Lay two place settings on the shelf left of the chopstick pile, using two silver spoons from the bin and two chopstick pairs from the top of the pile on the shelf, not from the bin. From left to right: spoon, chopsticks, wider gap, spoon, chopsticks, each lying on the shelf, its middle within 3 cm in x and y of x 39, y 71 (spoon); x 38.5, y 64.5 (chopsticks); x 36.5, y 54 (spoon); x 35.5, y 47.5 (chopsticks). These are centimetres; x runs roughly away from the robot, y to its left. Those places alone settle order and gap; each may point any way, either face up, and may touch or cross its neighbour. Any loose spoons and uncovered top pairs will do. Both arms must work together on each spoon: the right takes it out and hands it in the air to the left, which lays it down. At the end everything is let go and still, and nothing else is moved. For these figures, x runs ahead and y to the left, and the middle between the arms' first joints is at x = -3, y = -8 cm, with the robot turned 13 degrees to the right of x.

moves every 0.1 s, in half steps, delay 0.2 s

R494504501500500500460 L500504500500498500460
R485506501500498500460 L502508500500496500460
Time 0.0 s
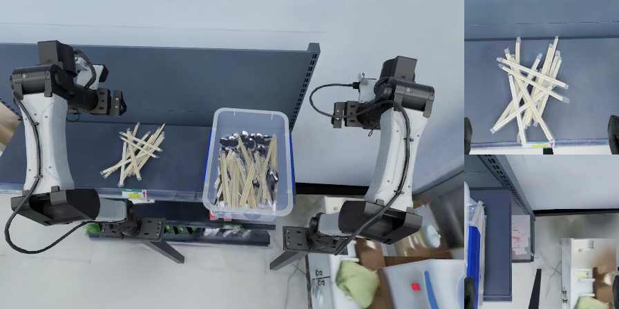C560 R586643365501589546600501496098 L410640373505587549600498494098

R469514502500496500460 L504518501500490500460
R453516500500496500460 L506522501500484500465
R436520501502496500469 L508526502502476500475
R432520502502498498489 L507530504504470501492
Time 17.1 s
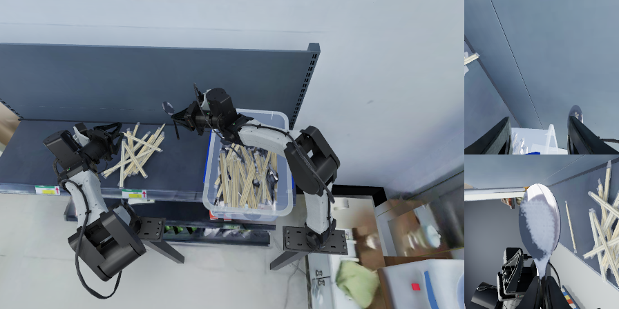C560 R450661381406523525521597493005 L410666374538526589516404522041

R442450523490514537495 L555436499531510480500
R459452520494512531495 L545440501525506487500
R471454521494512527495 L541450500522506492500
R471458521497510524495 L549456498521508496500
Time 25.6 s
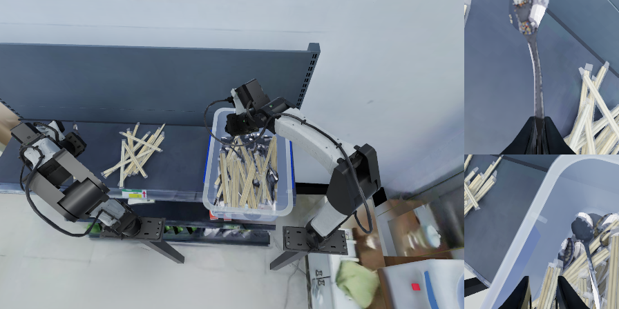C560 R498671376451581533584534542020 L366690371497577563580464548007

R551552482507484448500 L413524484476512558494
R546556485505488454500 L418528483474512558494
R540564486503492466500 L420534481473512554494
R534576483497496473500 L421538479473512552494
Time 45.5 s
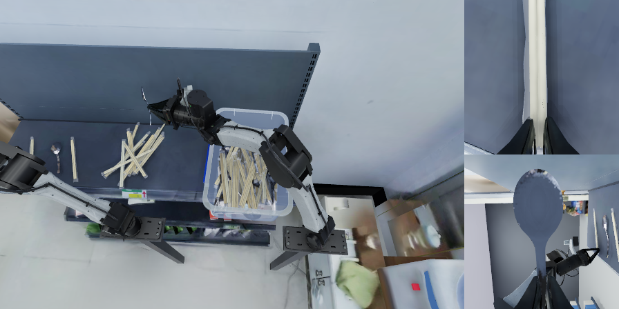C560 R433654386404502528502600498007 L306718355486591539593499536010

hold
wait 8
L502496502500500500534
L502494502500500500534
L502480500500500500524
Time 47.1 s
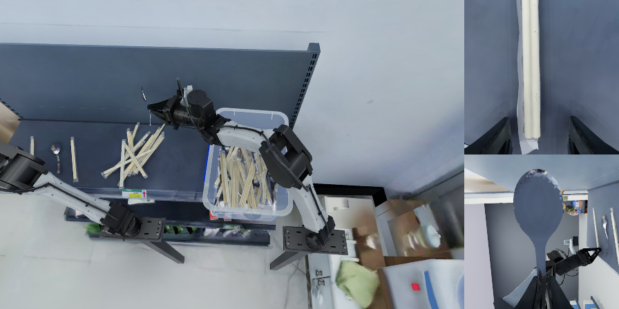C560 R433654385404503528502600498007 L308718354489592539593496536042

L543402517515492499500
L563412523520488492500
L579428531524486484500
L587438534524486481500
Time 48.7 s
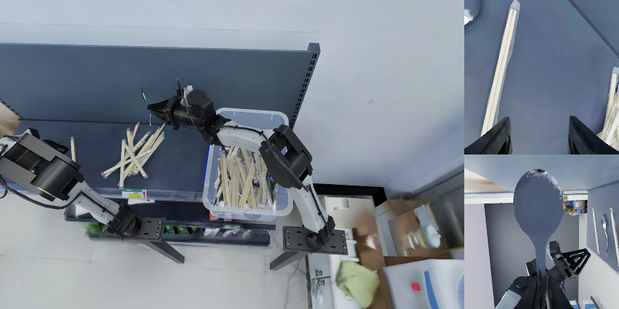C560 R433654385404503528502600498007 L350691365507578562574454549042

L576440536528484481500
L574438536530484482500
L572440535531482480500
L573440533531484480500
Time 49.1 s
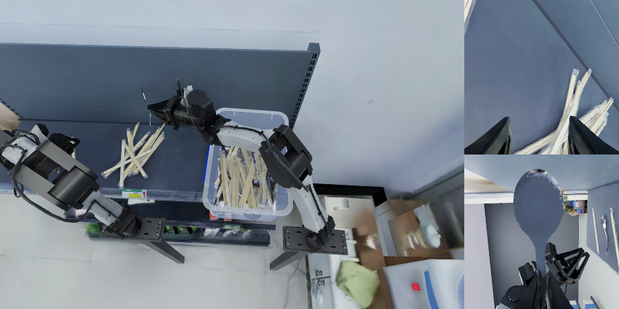C560 R433654385404503528502600498007 L363685369510571570565442550042

L573440531531484478500
L572440527532488476500
L573440521530492474500
L577440514531500470500
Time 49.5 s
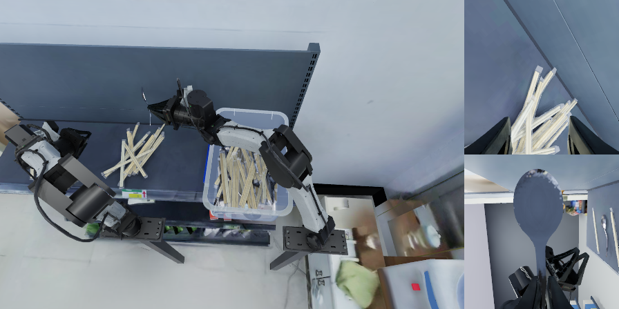C560 R433654385404503528502600498007 L376679373512563577554431548042

L580442508533504468500
L585446505534508466500
L587444504534512466500
L587440502534514466500
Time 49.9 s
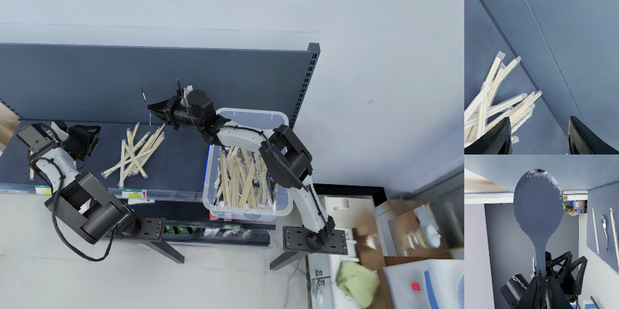C560 R433654385404503528502600498007 L388673374520551583541418540042

L587438502536514466500
L588440500536514466500
L588438500536514466500
L584434501536512466500
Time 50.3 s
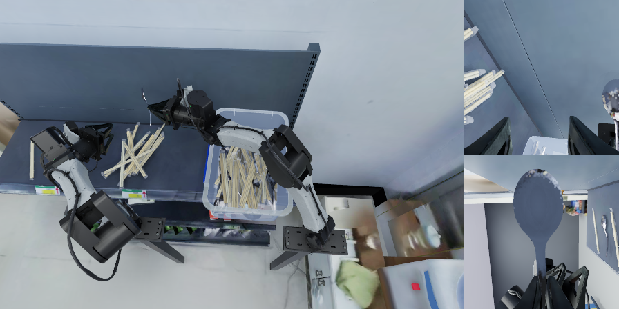C560 R433654385404503528502600498007 L402668374533536587527408528042

L582432501536512466500
L580432500533510470500
L574432499532510474500
L543440501528502483500
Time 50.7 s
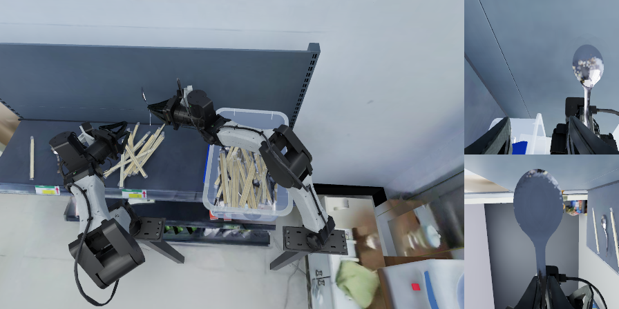C560 R433654385404503528502600498007 L416664373545520587511402516042

L534450503523500488500
L532460503520500492500
L539464500520502494500
L525468499519500498500
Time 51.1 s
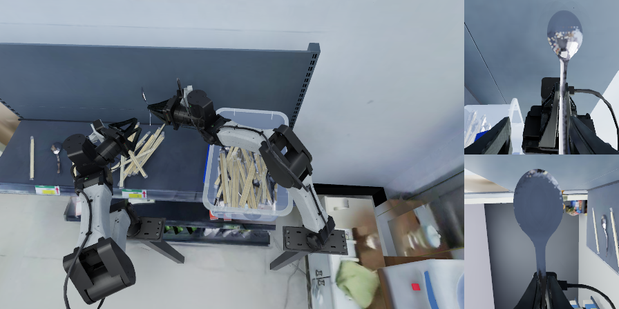C560 R433654385404503528502600498007 L426659373552509585501400509042

L514470501516496499500
L514472501516498501500
L519474498516500501500
L517472497516500501500
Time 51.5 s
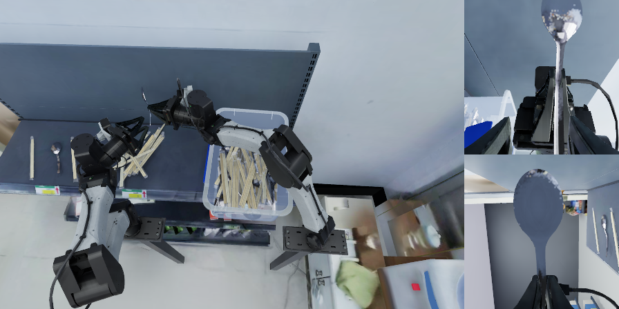C560 R433654385404503528502600498007 L432658373555506583499400508042

L515472499516498501500
L508474500516498501500
L508472500516498501500
L508472500516498501500
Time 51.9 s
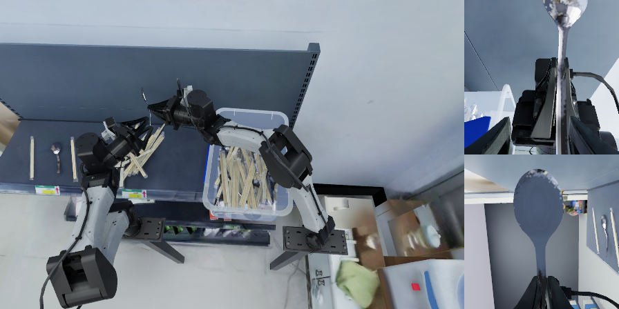C560 R433654385404503528502600498007 L435658373557507582499400508042

L509472498516498501500
L504472499516498501500
L498472500516496499500
L498472500516496499500
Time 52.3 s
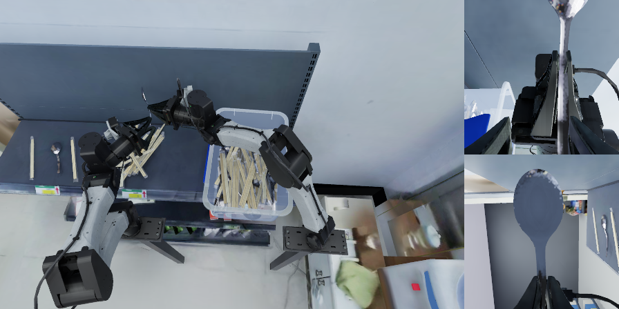C560 R433654385404503528502600498007 L437658373558507581500400508042

L498472498516498499500
L498472498516498501500
L499476496514498501500
L498482498512498500500
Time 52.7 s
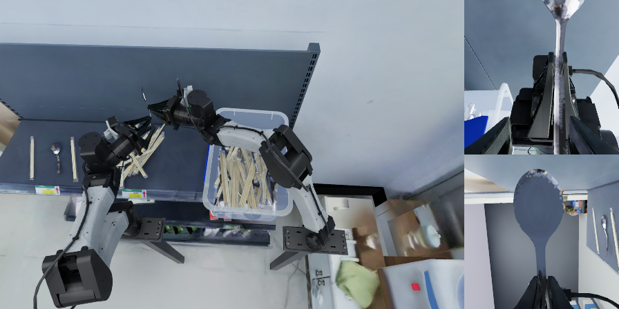C560 R433654385404503528502600498007 L437657374557505582500400507042

L500490498508500500500
hold
hold
hold
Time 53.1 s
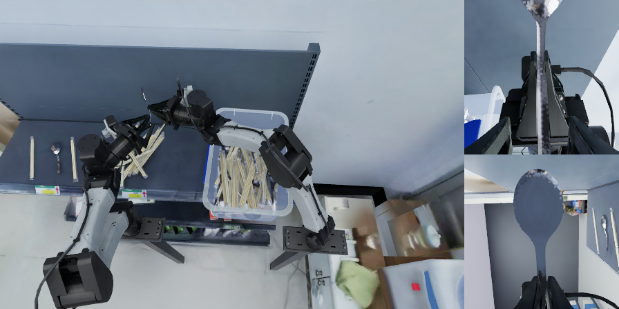C560 R433654385404503528502600498007 L437655373557501582500400501042

hold
L500504500
L500504500
L500504500
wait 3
L502502500498500502460
L504502501498500500460
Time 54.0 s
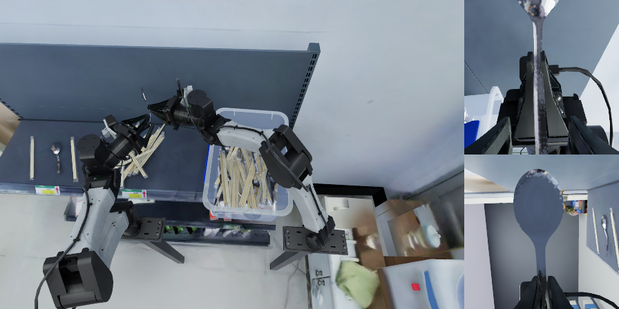C560 R433654385404503528502600498007 L437654373557500582500400500042

L505502503498500500481
L507500504498500502494
L505500503500500502494
R498496500 L504500501500500502494
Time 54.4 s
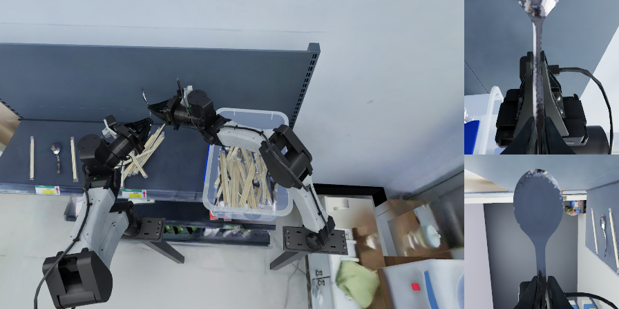C560 R434655386404503528503600498007 L437654374557500582499400501007

R498494500
R498494498
R498494498
R496494497
R496494497
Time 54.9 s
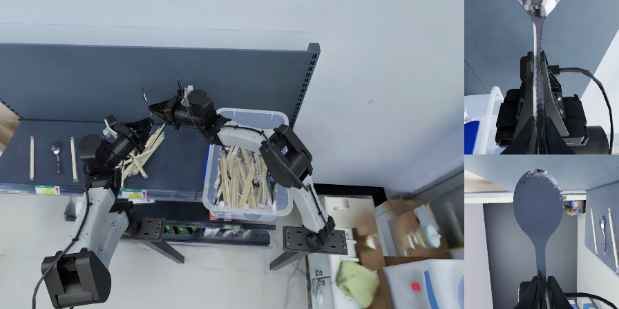C560 R434655386404504528503600498007 L437655374556500583499400501007

R496494497
R496494497
R496494497500500502520
R496494497502500502520
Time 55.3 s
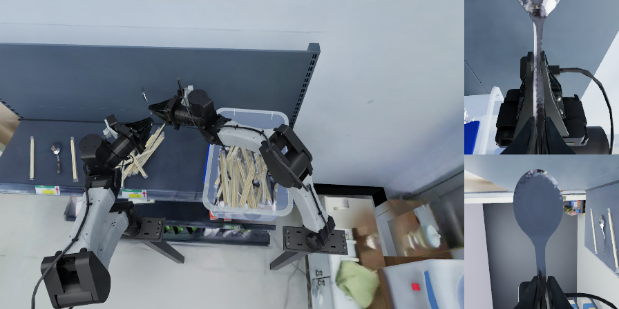C560 R434655386404504528503600498007 L437655374556501583499400501007

R498494498502500502516
R503496507 L498490502
R507498514 L498488502
R506500511 L498488502
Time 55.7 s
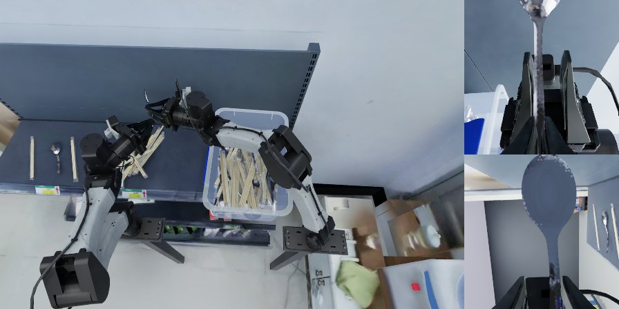C560 R432654384404503526502600497026 L438656374557503582501400503007

R509500506 L498488502
R514500503 L498488502
R529502498 L492488500
R544504495 L484490499
R564498487 L462492496
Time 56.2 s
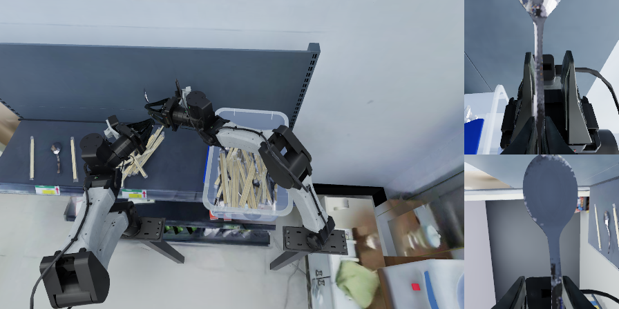C560 R433654384404502526501600498026 L438656374557502582501400502007

R575478483 L448496493500500500494
R581462476505500503500 L436504493497498505494
R579456471505498505500 L435510491493500513494
R571462472505496503500 L436522493487500522494
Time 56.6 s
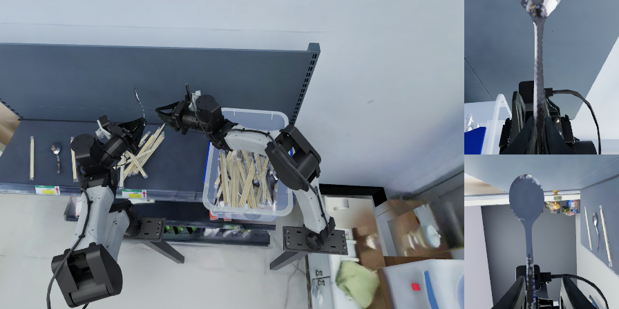C560 R441657383404505529504600496026 L430655374553502585501400502007

R563472472504494501500 L436534495480498527494
R548484477502494500500 L438548495475496530494
R535492479 L436558493474494529494
R520498484 L435564491471492531494
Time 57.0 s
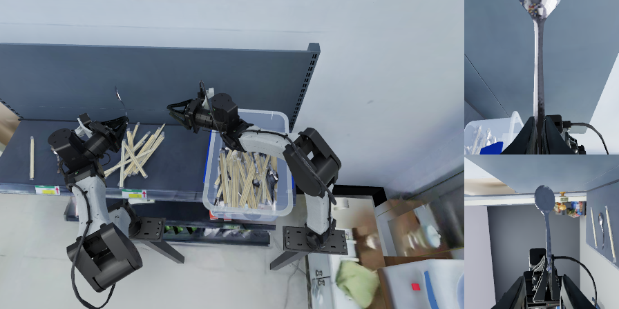C560 R452651381405502530502600498026 L416655375546511588512401506007

R513502486 L435564491471492531494
R511502488 L433562490473490531494
R511502488 L430562492473488533494
R510502490 L427558489474486536494
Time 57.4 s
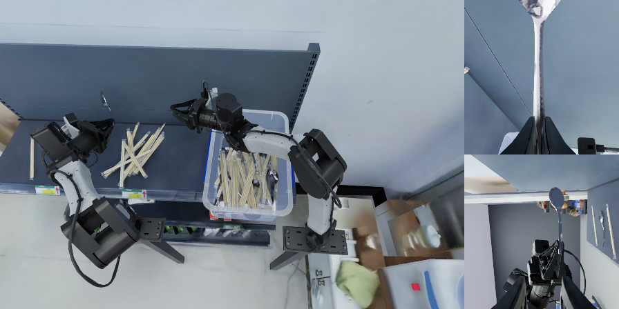C560 R454650380404502529501600498026 L403661376537528589526405519007

R510502490 L424554492472486535494
R510500492 L420554492472486535494
R507498493 L420552492473486533494
R503498496 L419552485475488532494
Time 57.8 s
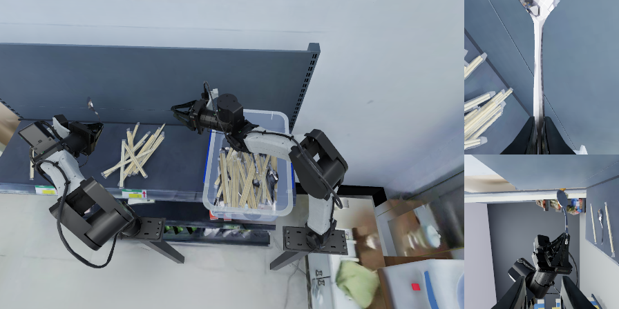C560 R455650379404502528502600497026 L390667377525542587540414531007

L418550483475492532494
L419548479475500530494
L419546475476506528494
L424544472476510526494
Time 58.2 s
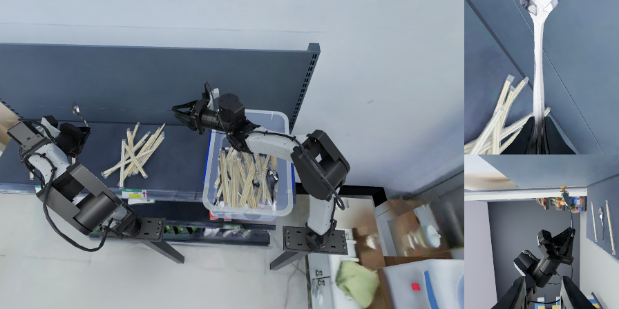C560 R455650378404502528501600498026 L376673377511554584551425542007

L429546469477512524494
L433546468477514522494
L435546468477516522494
L435546468477516522494
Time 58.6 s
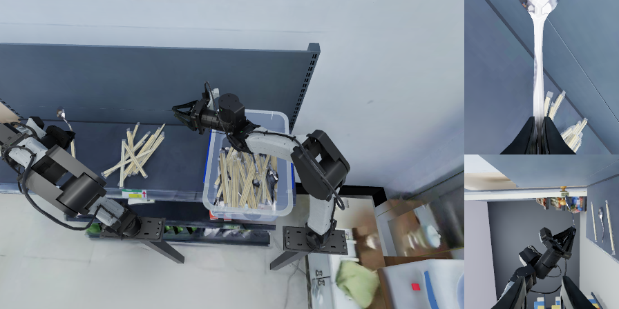C560 R455650378404502527502600498026 L361678375504562578562437546007

L435546468478516520494
L435546468478516520494
L435546468476516517494
L437546467476514517494
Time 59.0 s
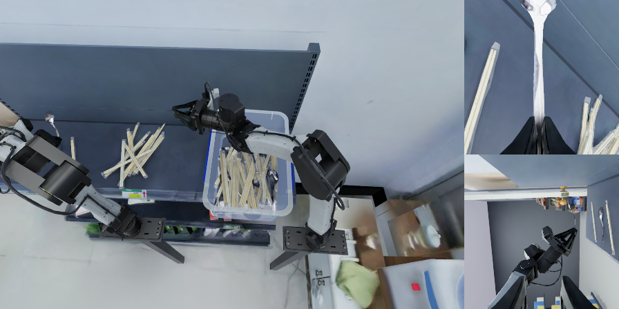C560 R455650378404502527502600498026 L347683372500568573573450547007

L437546467476514517494
L437548467476514517494
L437548467476514516494
L437548467476514516494
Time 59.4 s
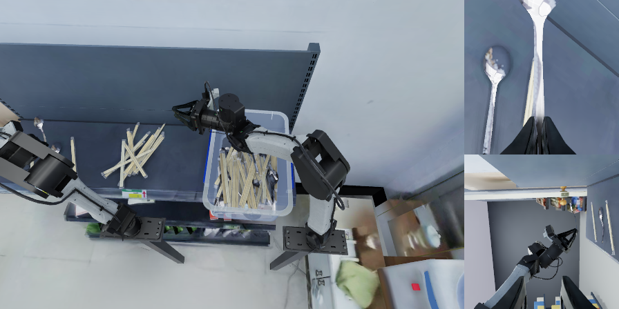C560 R455650378404502527502600498026 L333687369494574567582465546007

L437548467476512516494
L437550467476512516494
L437550467477512514494
L435552468477512514494
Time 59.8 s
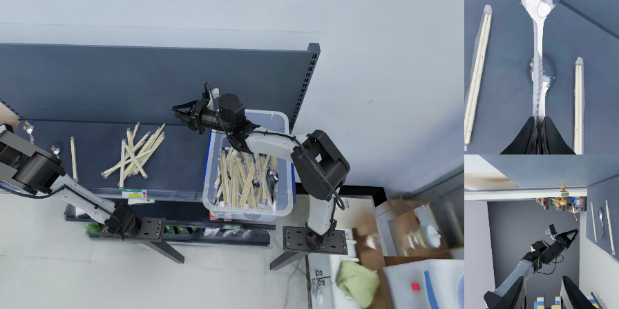C560 R455650378404502527502600498026 L319692367487578561588480543007

L435552468479512514494
L439558469480510508494
L443562470483508505494
L444568472488506500494
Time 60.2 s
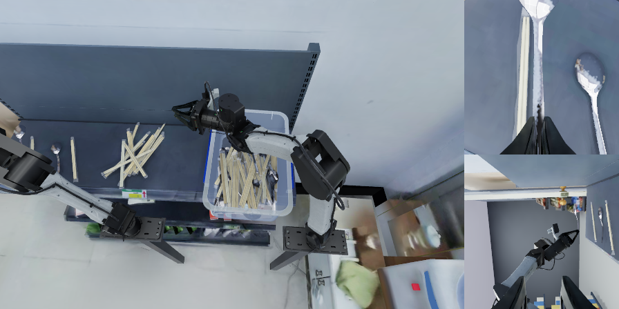C560 R455650378404502527502600498026 L306697364481581556592495539007

L455570472491504494494
L474558478493502493494
L486554481494500491494
L493550486494500489494
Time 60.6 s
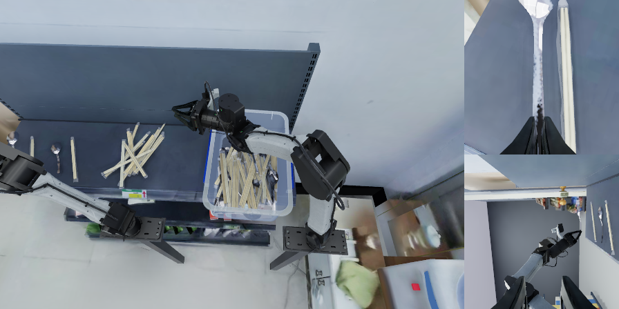C560 R455650378404502527502600498026 L294704361478582553593502537007

L488546487496500491494
L495548485496500489494
L504548482497500487494
L505544485497500487494
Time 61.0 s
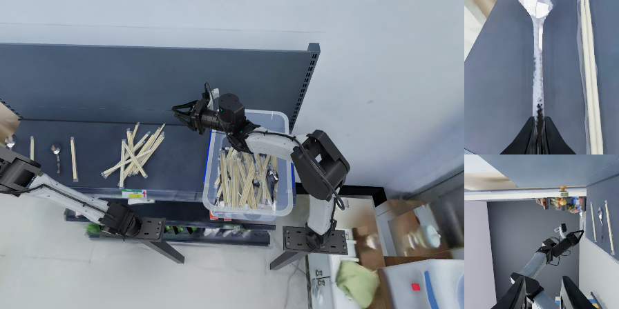C560 R455650378404502527502600498026 L289709361477582553593503536007

L506542489497500487494
L510540490497500487494
L514540491497500487494
L517540489497500487494
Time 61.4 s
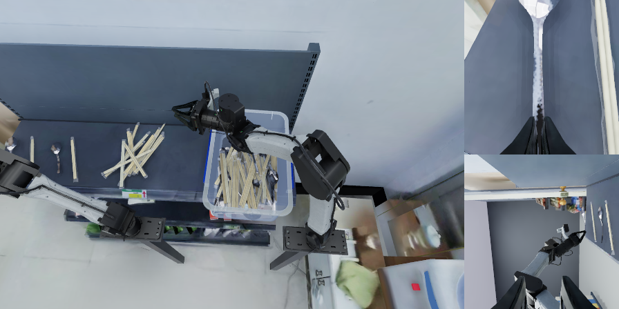C560 R455650378404502527502600498026 L287712360477582552593503536007

L517540489499498487494
L517536489498498489494
L517532489498498489494
L521534488497498487494
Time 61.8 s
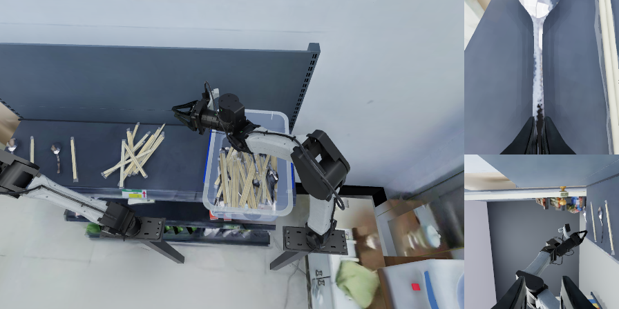C560 R455650378404502527502600498026 L287714360477582552593503536007

L525536487497498485494
L525536487497498483494
L525536487497498483494
L525534489497498485494
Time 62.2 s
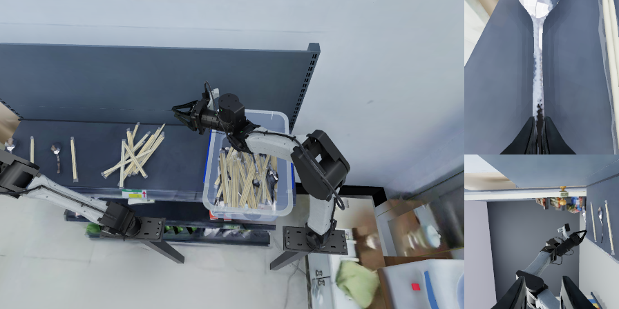C560 R455650378404502527502600498026 L286713360476582553593504536007

L524530491497500485494
L517518495498500489494
L508506500
L506504499
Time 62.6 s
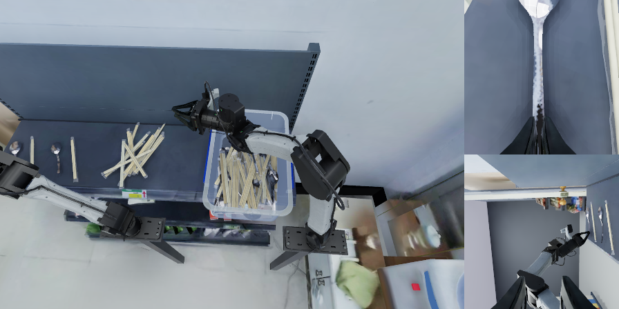C560 R455650378404502527502600498026 L288717359480583551593500536007

L506504499
L506504499
L504504499
L504504499
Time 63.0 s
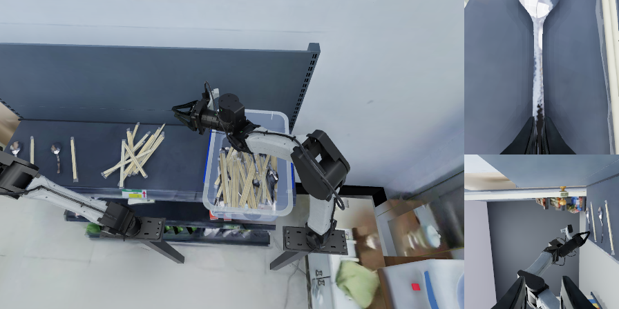C560 R455650378404502527502600498026 L289717359481583552593499536007

L502504500
hold
hold
hold
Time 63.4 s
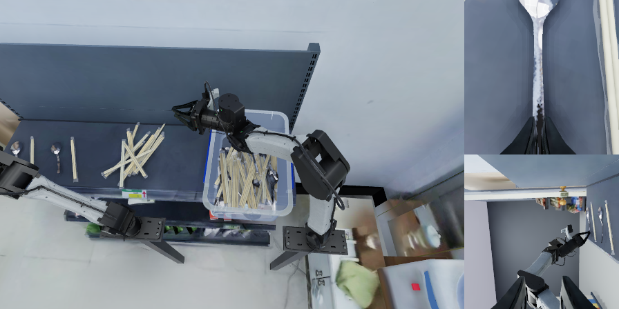C560 R455650378404502527502600498026 L289717359482583552593498536007

L500504500
L500504498
L498504498
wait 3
L500500498498500500521
L500498498500500500521
L505482497500500502516
L502460500
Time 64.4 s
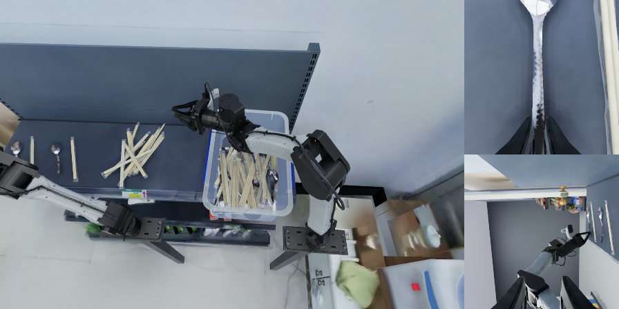C560 R455650378404502527502600498026 L290718358483584551593497536018

L512434500
L521410498
L529386498503500507500
L526362503506500511500
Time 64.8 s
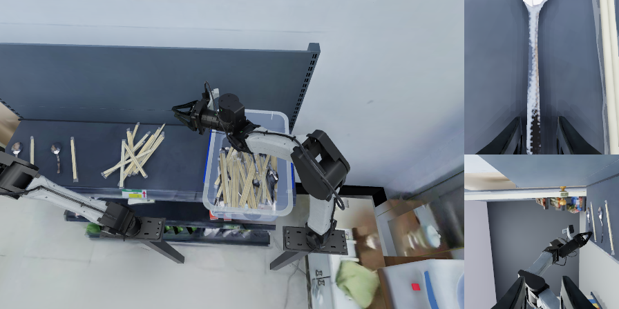C560 R455650378404502527502600498026 L291718358485585550593495537027

L524346513507500516500
L525346517509500516500
L529358520509502514500
L531374519508502510500
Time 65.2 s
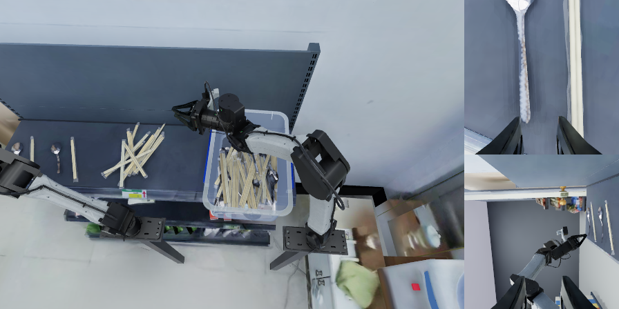C560 R455650378404502527502600498026 L296707356486587548593495537027

L523394515508500510500
L516404513508500512500
L503412513509500516500
L495416513511500517500
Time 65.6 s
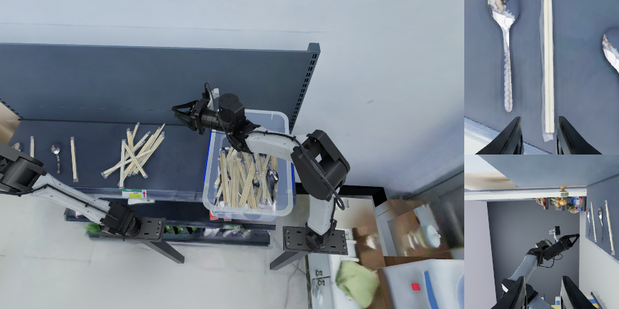C560 R455650378404502527502600498026 L301698357488587547593493537027

L491420512510500519500
L491422514510500519500
L489422514510500520500
L487422514510502520500
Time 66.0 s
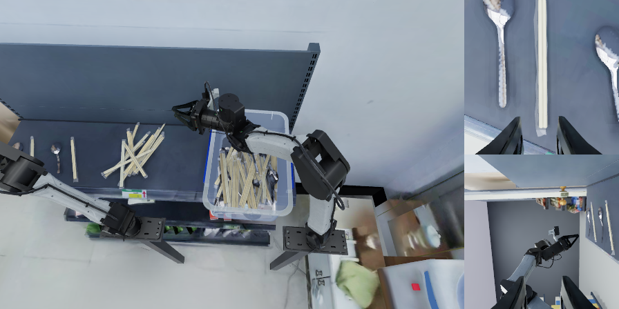C560 R455650378404502527502600498026 L303697357489588547593492537027

L487428514510502519500
L489444512509502516500
L494468511506502509500
L498490508
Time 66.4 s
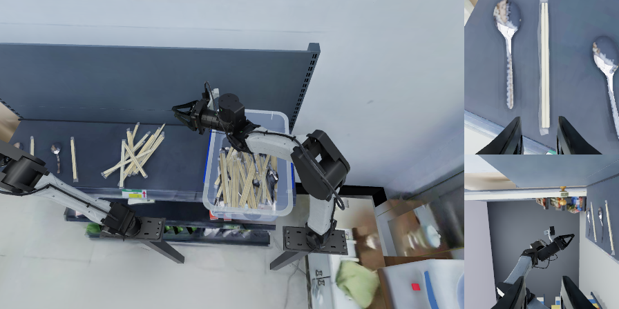C560 R455650378404502527502600498026 L302690358483586549593497537027

L499506504
L500508502
L498508500
L498508500
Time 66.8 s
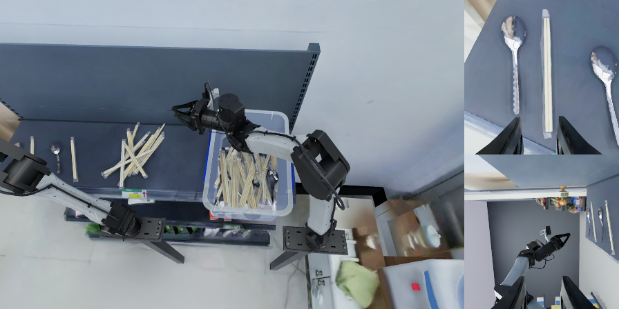C560 R455650378404502527502600498026 L301686359481584551593499536027

L498508500
L498508500
L498508500
L498510498
L500510498
L500510498
L500510498
L500510498
L500506500
hold
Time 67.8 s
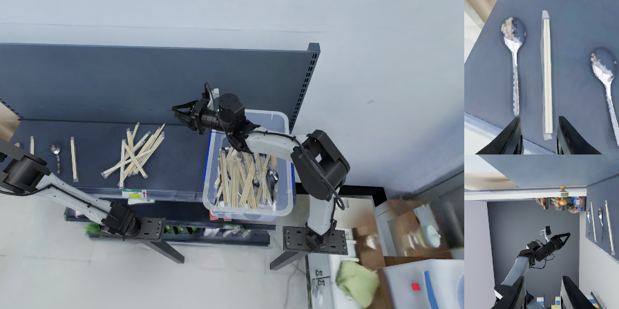C560 R455650378404502527502600498026 L301687359481584551593499536027

hold
hold
hold
hold
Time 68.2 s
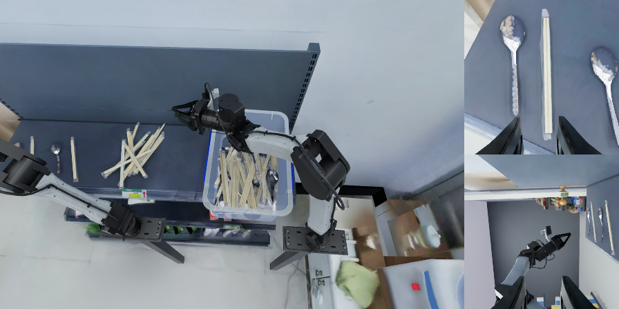C560 R455650378404502527502600498026 L301687359481584551593499536027

hold
hold
hold
hold
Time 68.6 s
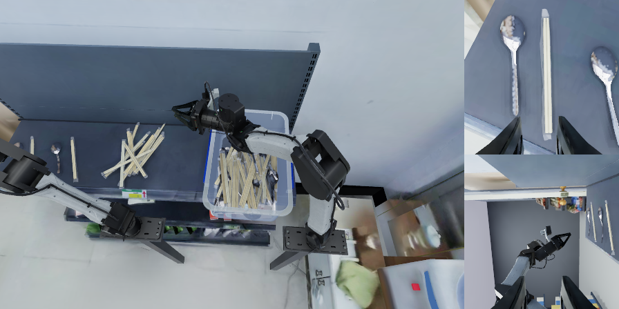C560 R455650378404502527502600498026 L301687359481584551593499536027

hold
hold
hold
hold
